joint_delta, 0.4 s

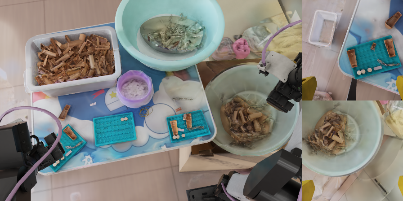R joints -40 83 79 -67 -2 -83, 247 -429 200, 28 -18 -94, 65 -69 32, 93. L joints 0 47 44 -60 -11 -18, 195 264 152, 45 20 -87, 36 -93 -3, 93. Camera -1 -12 857, 38 -7 -92, -18 -98 0

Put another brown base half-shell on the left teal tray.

R500500500500500500501 L511492513490529518501
